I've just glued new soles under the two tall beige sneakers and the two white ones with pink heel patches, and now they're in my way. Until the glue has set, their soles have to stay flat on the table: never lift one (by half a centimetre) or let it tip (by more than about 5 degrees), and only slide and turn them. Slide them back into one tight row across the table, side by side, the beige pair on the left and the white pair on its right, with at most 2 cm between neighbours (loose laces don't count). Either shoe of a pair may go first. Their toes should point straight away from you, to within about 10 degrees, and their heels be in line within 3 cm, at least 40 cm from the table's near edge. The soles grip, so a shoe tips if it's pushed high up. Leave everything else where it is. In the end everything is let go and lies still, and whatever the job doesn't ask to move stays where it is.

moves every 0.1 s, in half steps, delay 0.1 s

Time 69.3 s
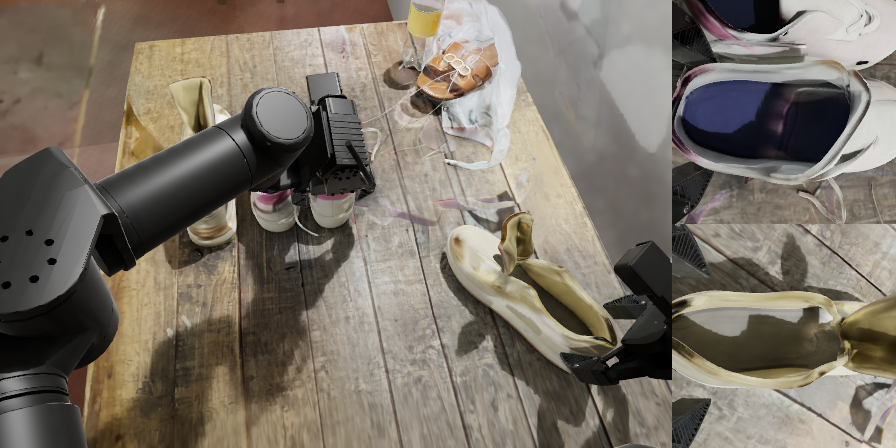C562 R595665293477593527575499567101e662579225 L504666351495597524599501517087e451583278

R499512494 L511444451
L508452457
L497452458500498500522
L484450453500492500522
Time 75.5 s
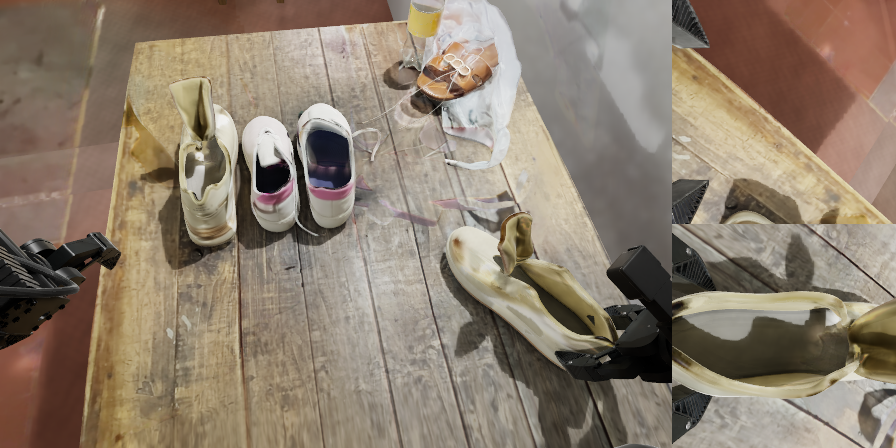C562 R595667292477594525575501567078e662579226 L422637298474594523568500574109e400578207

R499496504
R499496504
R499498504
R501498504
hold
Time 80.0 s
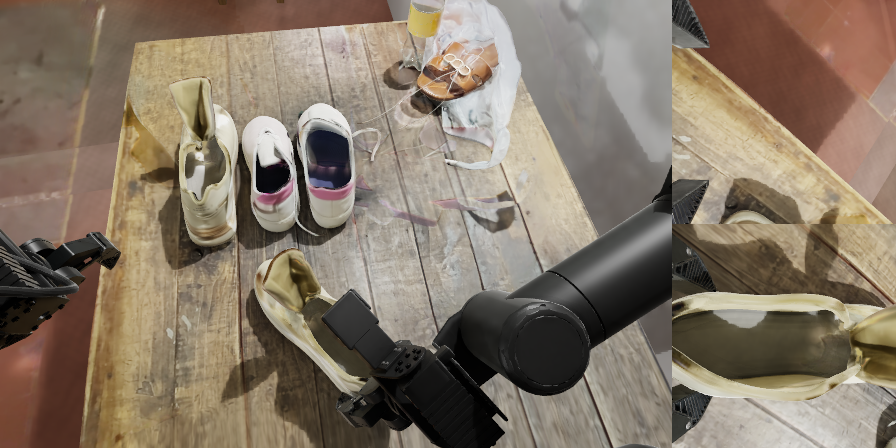C562 R516667278478595522571500571078e604583297 L422637298475594523568500574109e400578207

R452502505
R450500505498498500490e447480508
R450500505e445478506
R453500510500496500490
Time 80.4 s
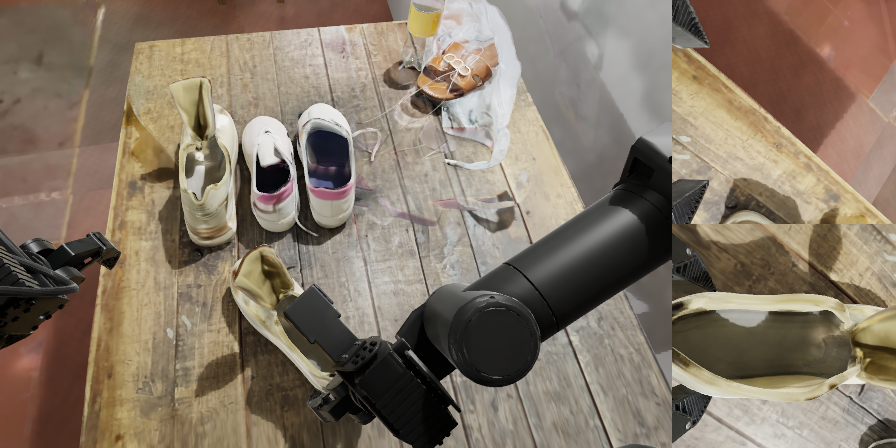C562 R507667279478595521570500571077e594582299 L422637298475594523568500574109e400578207

R455502508
R454502506
R454500506
R469500501
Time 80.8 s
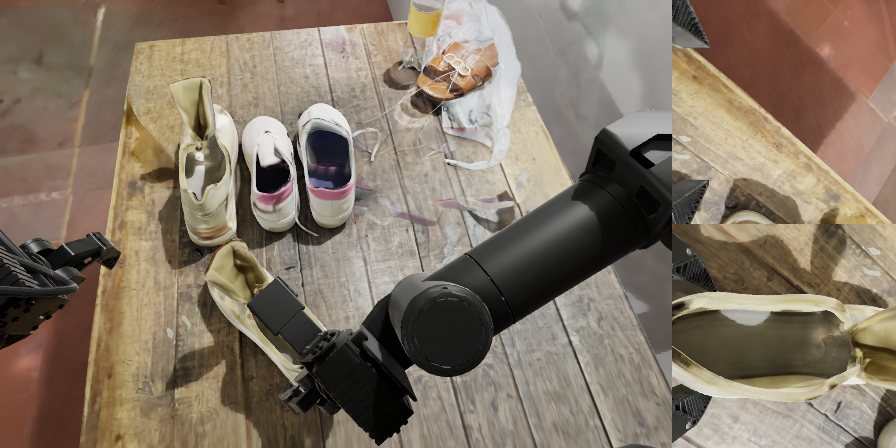C562 R499667281478595521569500572077e586580300 L422637298475594523568500574109e400578207

R475500500
R475502502
R473502502500498500490
R480502499
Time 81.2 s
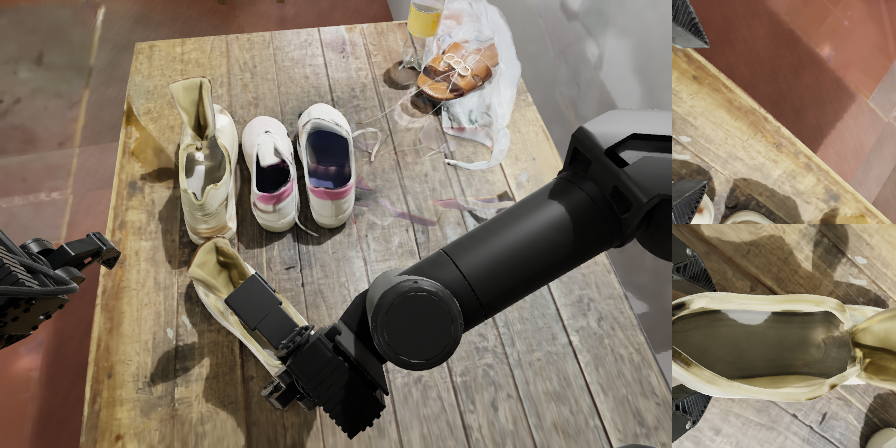C562 R492666283478595521569500572077e580580299 L422637298475594523568500574109e400578207

R484502498
R486502499
R486500499
R486500499
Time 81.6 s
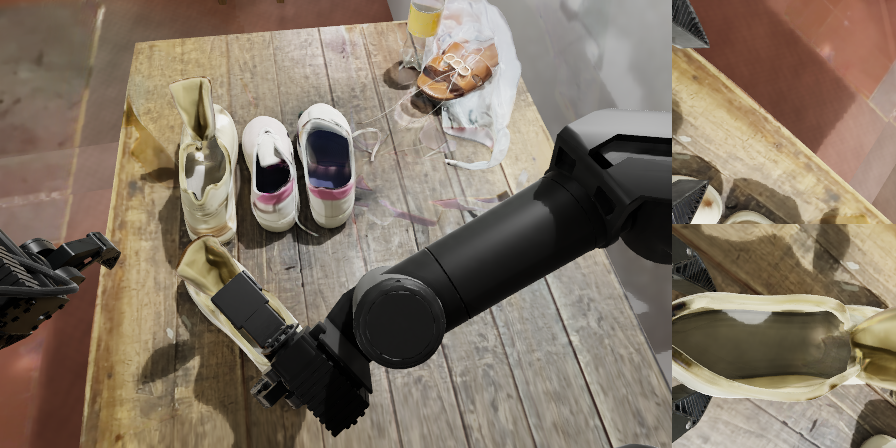C562 R489667283478595521569500572077e577580299 L422637298475594523568500574109e400578207

R484502500e488514497
R488502499e492516498
R495502497
R499502496
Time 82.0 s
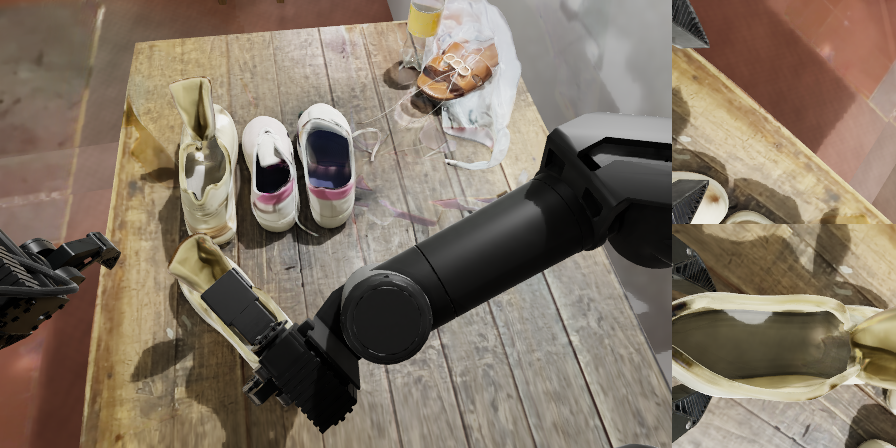C562 R486666284478595521569500572077e576582299 L422637298475594523568500574109e400578207

R499502496
R499502496
R501502496
R501502496
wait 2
R500506498
R500510498
R500508498500498500514
R500504500500498500514
R500502500500500500511
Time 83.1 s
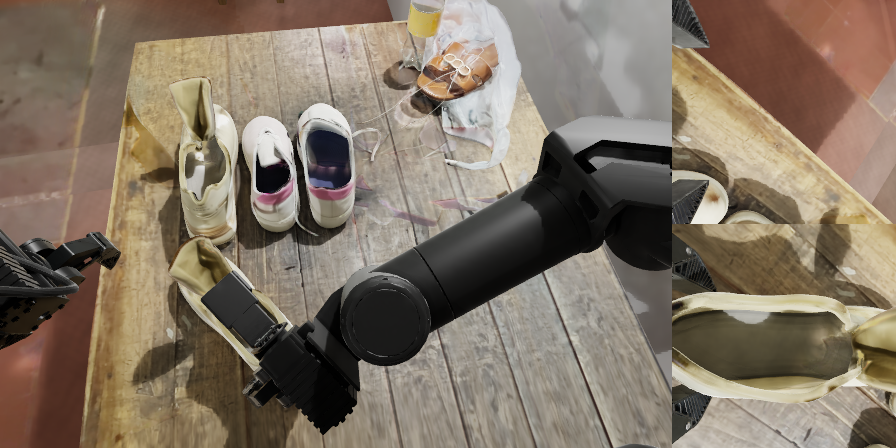C562 R486668283478595521568500573082e575582299 L422637298475594523568500574109e400578207

R502502502500502498505
hold
hold
hold
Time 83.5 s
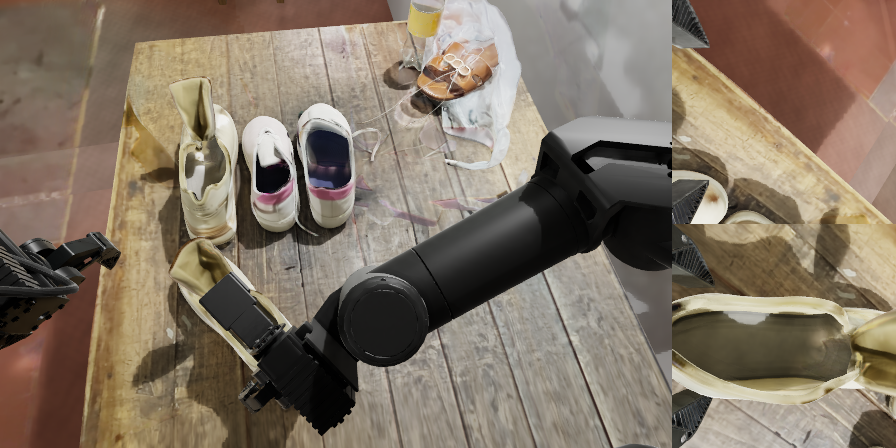C562 R486668283478595521568500573089e575582299 L422637298475594523568500574109e400578207

hold
R512484492
R520466484
R527446480502500502500
R531438480503500505500
R528442484
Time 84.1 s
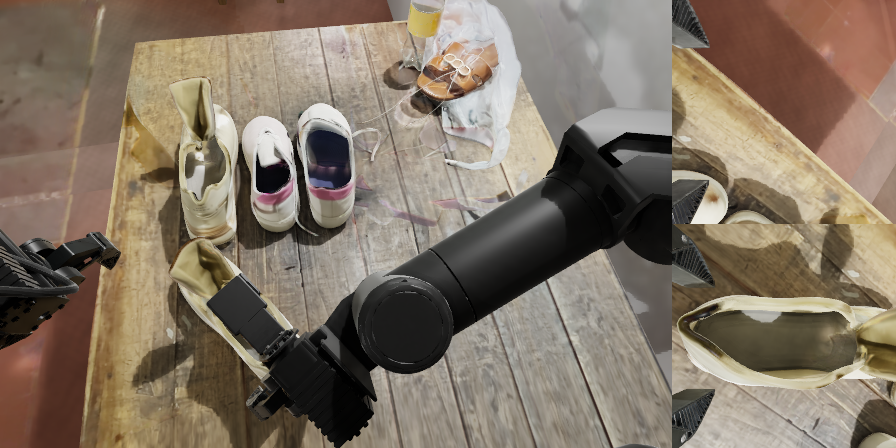C562 R491661280478595521569500572089e579579299 L422637298475594523568500574109e400578207

R528440496507500504519e529446500 L517502496500500500493
R529434507511500505519e533432497 L533502491500500500493
R532430513513500505515 L543502489500502500494
R520454511509500504507 L528504492
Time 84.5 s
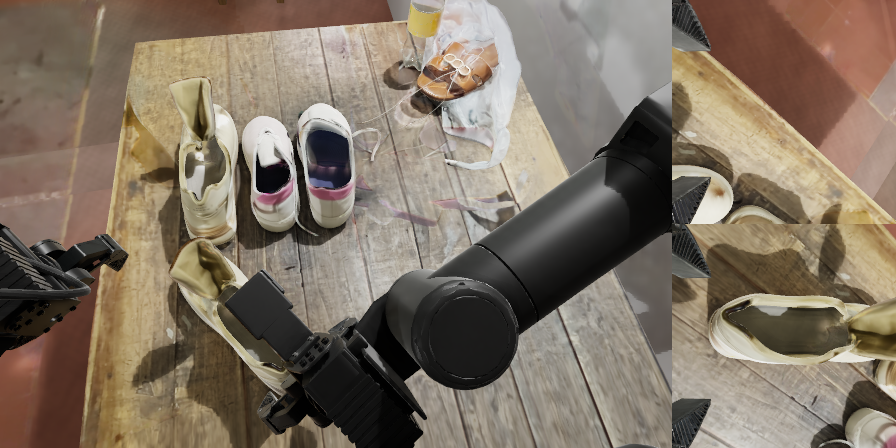C562 R497649279476594526569498572105e586570299 L426636297474594524568500574104e400577208

R522462521505500503500e535452490 L542500489
R533458536505500503500e550444487 L557496484
R539448552509502504500 L571494484
R525466533 L548496488
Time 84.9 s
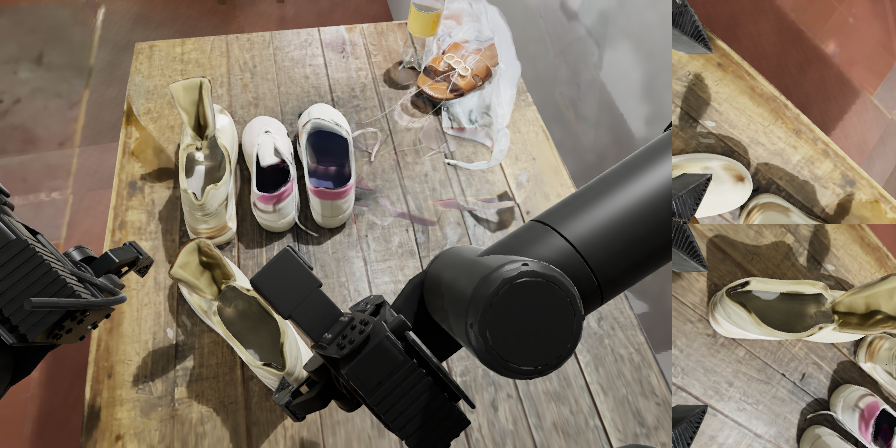C562 R502640285474592530569497572109e594562297 L435636295475594523567500574102e401575211

R530476531 L545496490
R542478539498498500500 L557496486
R551474553e567476476 L570496483
R532480538e541480483 L546496488
